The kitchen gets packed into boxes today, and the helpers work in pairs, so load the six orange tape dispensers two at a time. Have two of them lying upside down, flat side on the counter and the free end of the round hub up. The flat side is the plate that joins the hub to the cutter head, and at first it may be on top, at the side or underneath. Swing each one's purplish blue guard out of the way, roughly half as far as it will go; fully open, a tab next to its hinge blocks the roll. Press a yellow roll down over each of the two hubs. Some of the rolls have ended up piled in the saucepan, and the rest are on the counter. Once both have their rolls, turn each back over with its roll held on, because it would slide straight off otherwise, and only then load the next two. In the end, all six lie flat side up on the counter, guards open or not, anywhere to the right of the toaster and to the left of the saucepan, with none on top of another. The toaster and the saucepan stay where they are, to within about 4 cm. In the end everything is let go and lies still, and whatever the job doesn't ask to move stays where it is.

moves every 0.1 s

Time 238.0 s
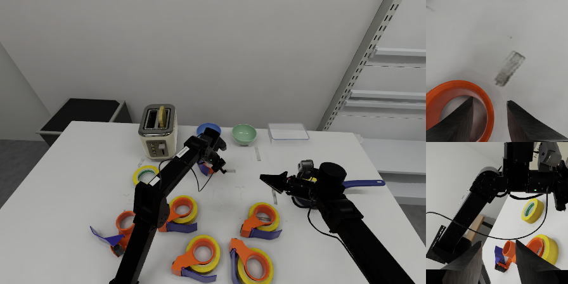C546 R540636344407509537526585546031 L510684394538584538560508421031

L500498505
L500498505
L500498505
L500498505
L500498505
L500498505
L500498504
L500499503
L500500502
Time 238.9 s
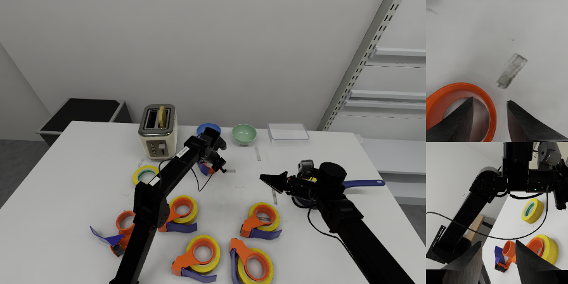C546 R540636344407509537526585546031 L510683394538584539561509421031

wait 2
L499510501498500503500
L499520501494499506500
L497530498492500506500
L494535495492500506500
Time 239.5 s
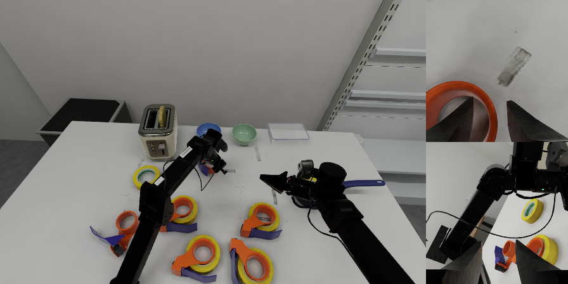C546 R540636344407509537526585546031 L510689395534587535561508421031

L495525497495500503500
L495520499
L497513500499500501469
L498507500500501501469
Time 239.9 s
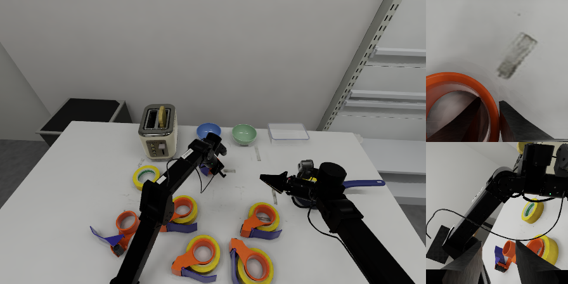C546 R540636344407509537526585546031 L509695394532589533561507421015

L500503500500501500483
L499503498499501501489
L499503498499501501489
L499503498499501501489
L497489493499500500490
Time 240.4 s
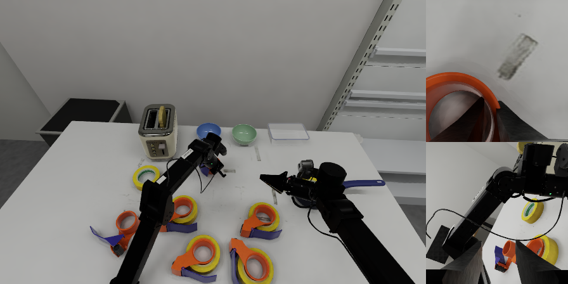C546 R540636344407509537526585546031 L509695395532589533561507421012

L495475489498500499490
L495472489
L497470488495496493490
L498472484490492489490
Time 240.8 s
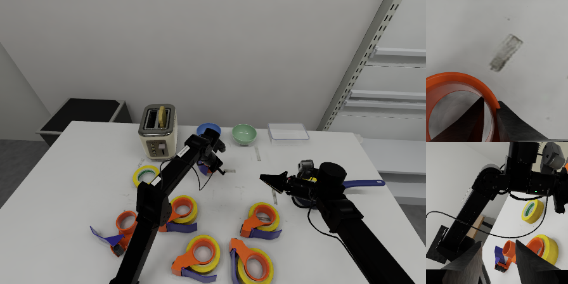C546 R540636344407509537526585546031 L508686390535589529563500423012

L500474482487490487490
L501476482487489486490
L503479482486489485490
L502480483486489485490
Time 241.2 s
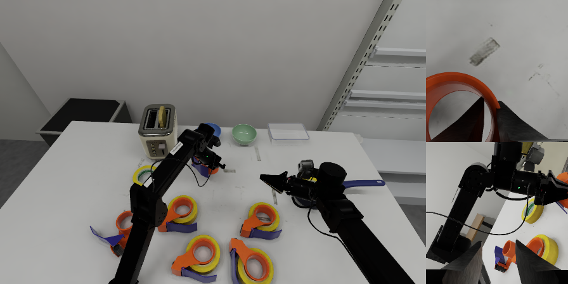C546 R540636344407509537526585546031 L509677384547586520572476434012

L502482483486489486490
L502482482486490486490
L503480482486490485490
L503480484486490485490
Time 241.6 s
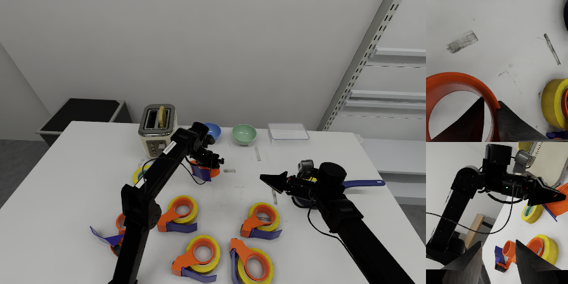C546 R540636344407509537526585546031 L509672378557581513574456449012

L503479485486489485490
L503479484487489485490
L504479484487489484490
L504478485487490484490
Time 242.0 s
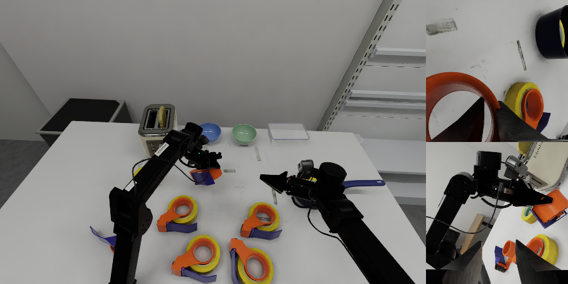C546 R540636344407509537526585546031 L510664371571570509570434472012

L504478486487490484490
L503479485487490485490
L503478485487490485490
L503477485487490485490
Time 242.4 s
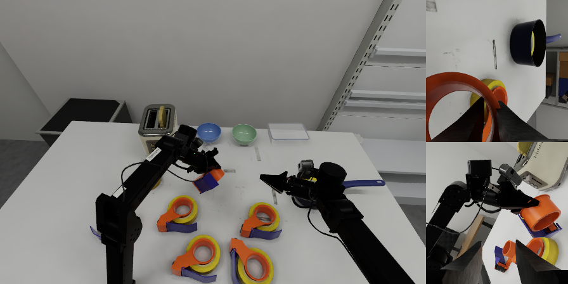C546 R540636344407509537526585546031 L511658366579560509561421491012

L503477486487489484490
L503477486487489484490
R492512498497499503500 L503477487488490485490
R483525496494499505500 L503478487488491485490
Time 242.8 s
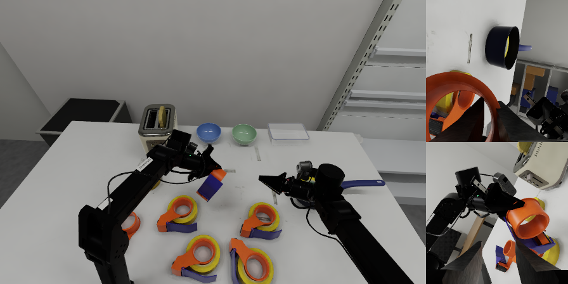C546 R539637344407508536525585545031 L512651361587547512546412514012

R485522497495500505500 L503484491492494489490
R487518498496500505500 L503484491493494490490
R486518498496500505500 L502485490493494490490
R485520498495500505500 L502484490493494490490
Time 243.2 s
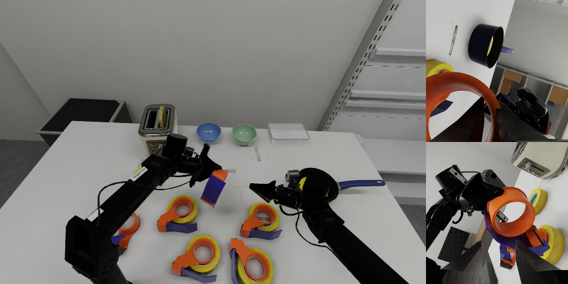C546 R532647342406505534519590539031 L512646357591537517531410530012

R492511499497501503500 L502488494496497493490
R494508500498501503500 L502490495497498494490
R493510499498500503500 L501492494497498495490
R492512498497500503500 L501490493497498495490
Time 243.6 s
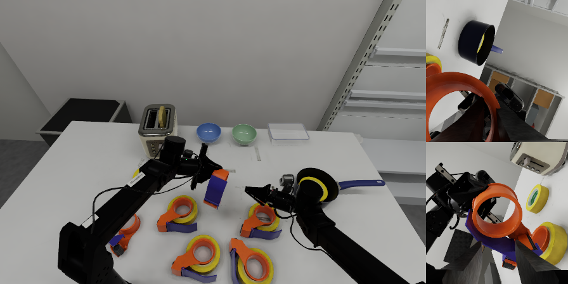C546 R529651341406503534516592536031 L513643355593532519524410536012

R494509498497500502500 L501491495498498495490
R495507499 L501493496498498496490
R495507499498500502500 L501493497499498497490
R495508499 L500493497499498497490
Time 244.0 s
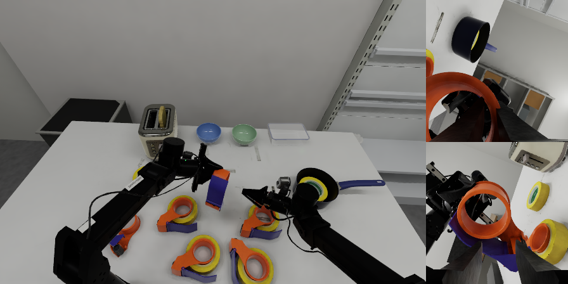C546 R527654341406502534514593534031 L513641354594529520519411541012

R495508499498500502500 L500493497499498497490
R496506499 L500495497499498497490
R498504499 L500496498
L500497499
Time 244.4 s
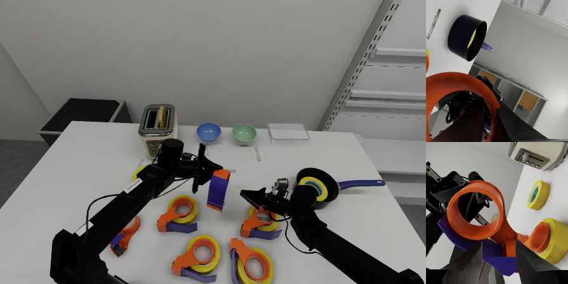C546 R526655341406500534512594533031 L513641353594527521516411543012

L500497500
R500502500 L500497499
R500502500 L500497499
L499497499
L499497499
L499497500
L499497500
L500498500
L500498500
L499498500
L499498500
R490499507499501501500 L500497500
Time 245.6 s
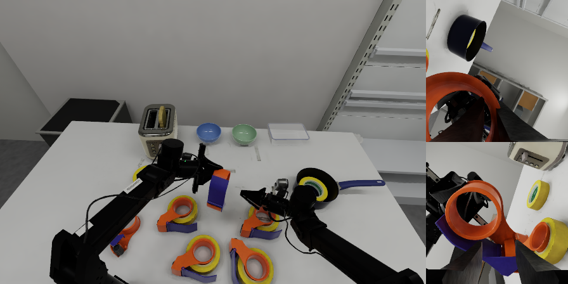C546 R526656341406501534512594532031 L513640353594527521516411543012

R481499515 L499497500
R485497513 L499498500
R487496510500501501500 L499498500
R485496509 L500497500
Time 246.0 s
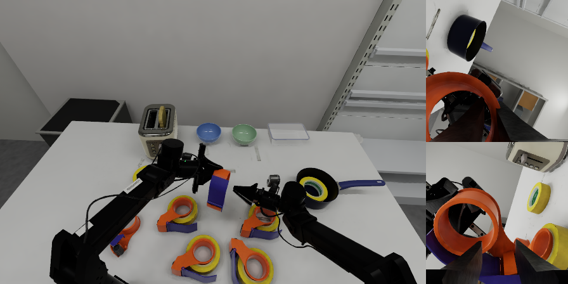C546 R520656345406501535512595530031 L513640353594527521516411543012

R486497509 L499497500
R488497507 L499498500
R489497506 L500498500
R490497505 L500497500
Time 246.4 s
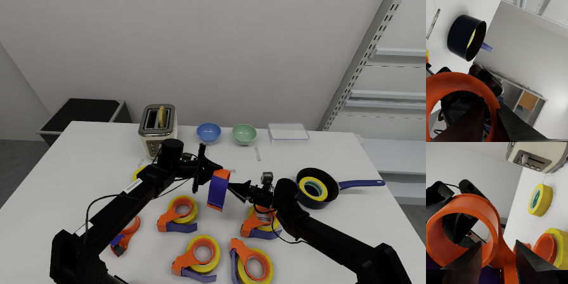C546 R515656348406501535512595530031 L513640353594527521516411543012

R492497504 L499497500
R492497504 L499498500
R495498503 L500498500
R495498503 L500498500
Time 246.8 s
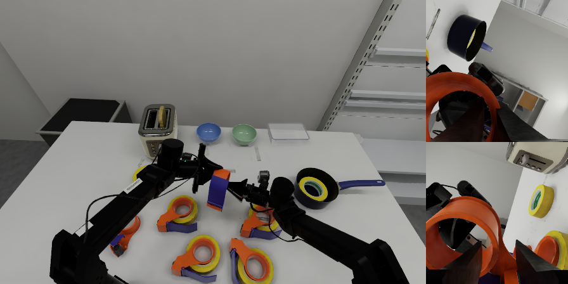C546 R513656349406501535512595530031 L513640353594527521516411543012

R494498503 L499497500
R494497502 L499498500
R497498502500500500468 L500498499
R499498502500500500468 L499498500
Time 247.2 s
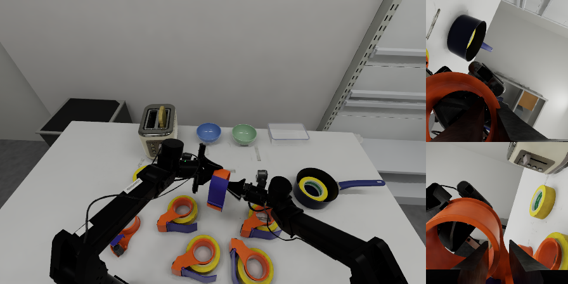C546 R511656349406501535512595530019 L513640353594527522516411543012

R500499501500500500481 L499498500
R500501501499500500494 L500497499
R500500501499500500494 L500497499
R500500500500500500494 L500497499
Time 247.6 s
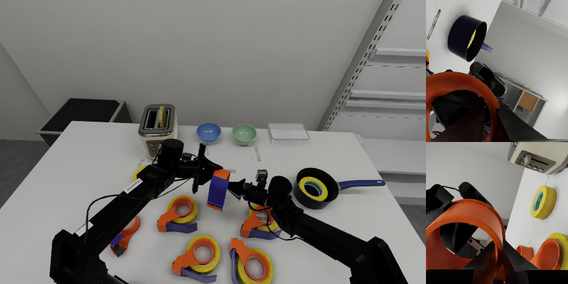C546 R511655349406500535511595530006 L513641353594527522516411543011

L500497499
L500497499
L500497500
L500497500
L500498500
L500498500
L500498500
L500497500
L500498500
L500498500
L500498500
L500498500
L500498500
L500498500501501500522
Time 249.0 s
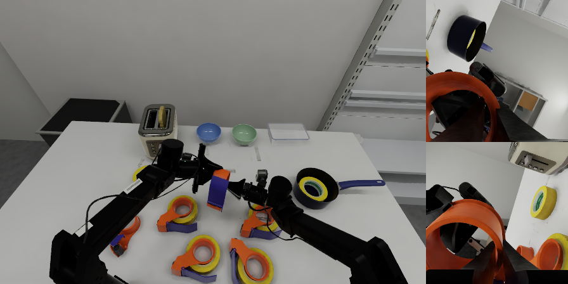C546 R511655349406500535512595530006 L513640353594527522515411543013

L500498500501500500522
L500499500501500500516
R500498501
R500498501 L500502499
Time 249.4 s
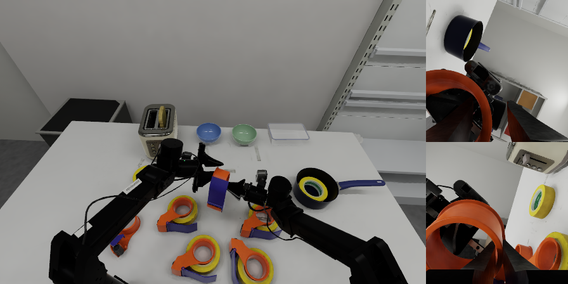C546 R511656349406501535512595530006 L513639353594525522515410541032

R500498501 L500503499
L500503499
R506499498 L489503503
R513499496 L479503507
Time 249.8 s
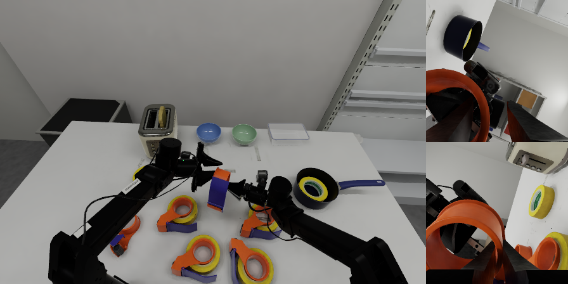C546 R512656349407501536512595530006 L511639354594525522514410540032

R524500492498501497494 L469507507497500503500
R530501489496501494494 L467509504496499505500
R532505487494501490494 L467516494493498510500
R531510487492501487494 L468521486492496513500
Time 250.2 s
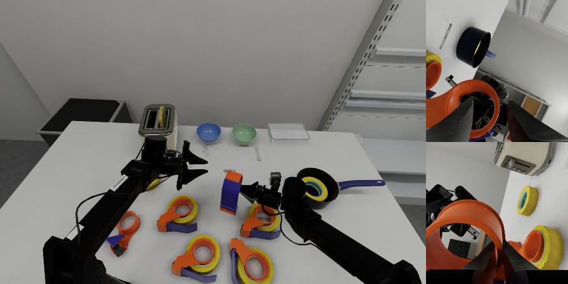C546 R524657346409511539522595523006 L498641355592532524519412544032

R524511489492501489494 L475519485492497512500
R525509490492501488494 L474520486492496513493
R528507489492501487494 L471523484491495515493
R525505489493501489494 L474520485492495513500
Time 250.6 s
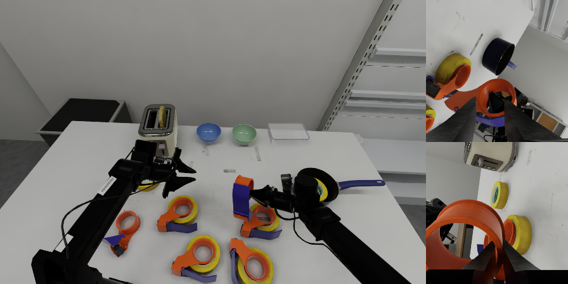C546 R535661343414530540538592512006 L489647349584547525529420552026

R524507488493500489494 L473520484492495513500
R528508488492501488494 L470521483491495514500
R525506490493501489494 L473520485491496513500
R525507489493501489494 L473520484491496513493
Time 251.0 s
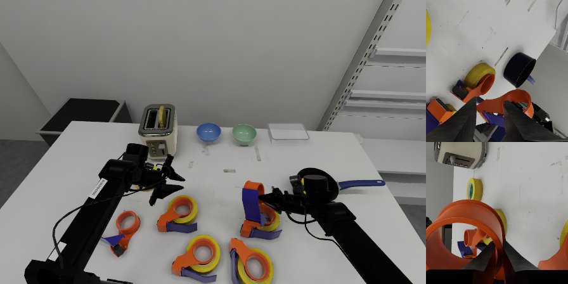C546 R545664340421547539551586501006 L479652345575561525537429560024

R528507488492501488494 L470520482491495515493
R525506489493501489494 L473518483491496513500
R525506488492501489494 L472519481491496513500
R528507488492502488494 L469521480490495514500
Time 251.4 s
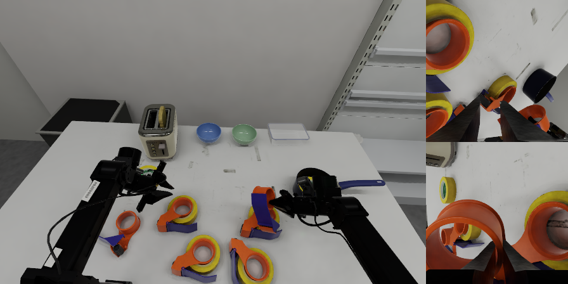C546 R556667337431562536564576491006 L469657340563573525544440567019

R525506489493502490494 L473519481491496513500
R524506488492501489494 L473521480489496513494
R527506488491502488494 L469522478489495514494
R525505489492502490494 L472520479490495513500
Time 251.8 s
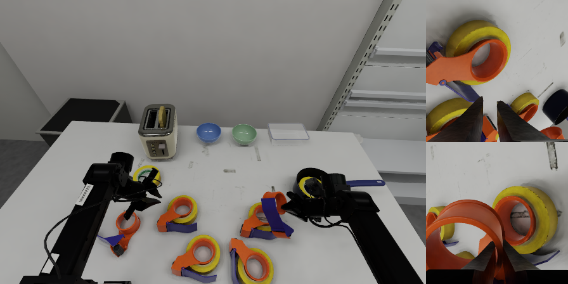C546 R566670334443576532575564481006 L459663335550584522547452574014

R525506488492502490494 L472519479490496513500
R528506488491502489494 L470520478489496514500
R525505489492502490494 L472519479489496513500
R525506488492502489494 L472519477489496513495
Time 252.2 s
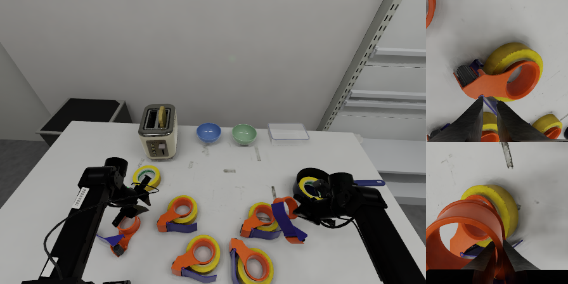C546 R576673331454585526581552473006 L450668330537591518549464579014

R527506487491502488494 L469520476488495514495
R525505489492502490494 L472517478489495512500
R525506488492502490494 L472517478489496512500
R528506487491503489494 L470518475489495514500
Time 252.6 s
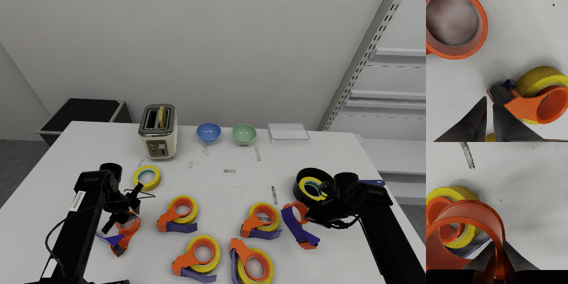C546 R587675328470594518588534466006 L439675324521597512548479585007

R525505488492503490494 L473516477489496512500
R525505488491503489494 L473516477489496512493
R528506487491503488494 L470518476488495514493
R525506488492503489494 L473516478489496513500
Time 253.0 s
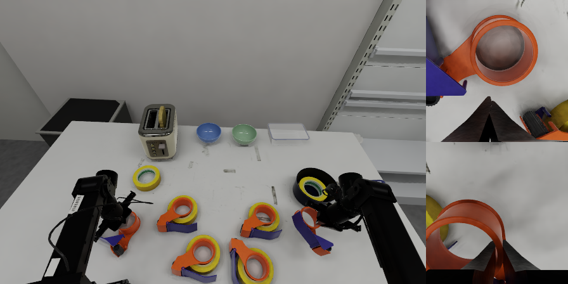C546 R598678324486599509590516460006 L429681319505600503545495589000

R525511488491503490494 L484508485493498507500
R526517488491503489494 L494503489495499503500
R521515489492503491494 L498502491496500501500
R511522493496501495494 L499502491495500501500
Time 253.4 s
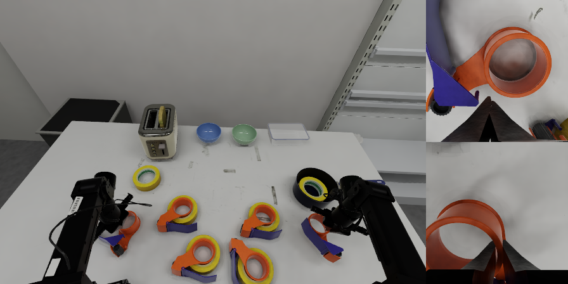C546 R607684321499600500590501456006 L426682318502600502544497590000

R503531495 L499502491495500501500
R501523497 L499502491495500501500
R500514499 L499502491495500501500
R499514499 L499502491495499501500
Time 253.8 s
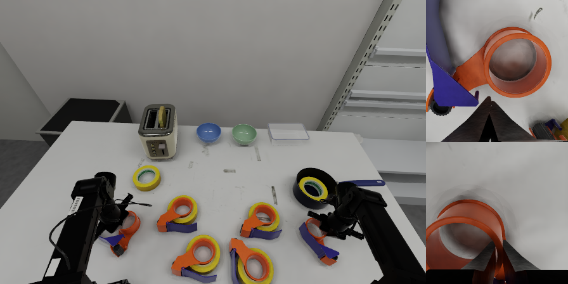C546 R607693321500600500590500456006 L426682318501600502544497590000

R499514496 L499502491495499501500
R499511497 L499501493496499500500
R499505497499501500520 L500501493497500500500
R499503498498501501520 L500501493497500500500
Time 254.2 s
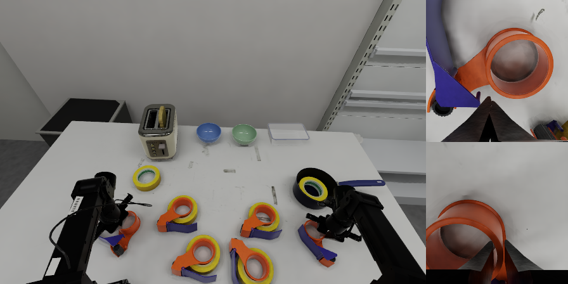C546 R607696321500600500590501456016 L426682317501600502544498590000

R500503497498501501515 L500501493497500500500
R499500497 L500501493497500500500
R499499497 L500501494497499500500
R498499496 L500501494497499500500
R498499496 L500501494497499500500
R499485496 L500501494497499500500
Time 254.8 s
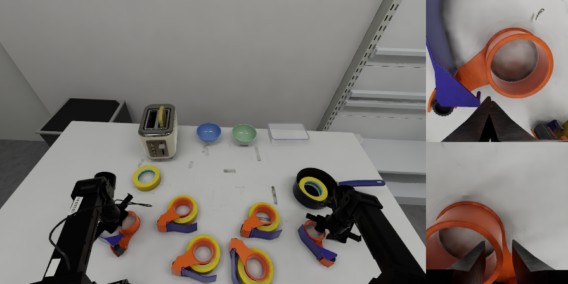C546 R608696321500600500590500456025 L426682317501600502545498589000

R499471496 L500501494497499500500
R493467491498498500492 L500501494497500500500
R488474485497495501492 L499501496
R488481484497495501495 L499501498
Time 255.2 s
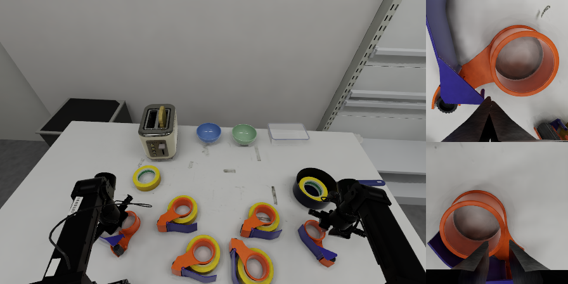C546 R606686321500600501591500459018 L426682316501600500544500590000

R488489485498495501481
R488495485498494501482
R488499486498495501493
R490500487498496501500
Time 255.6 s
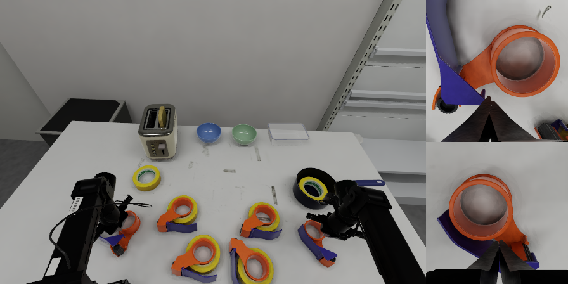C546 R602683317500600501594500466000 L426682316501600499544500590000

R491499489498496501500
R492499490498497501500
R492500490498497501500
R492500489498497501500
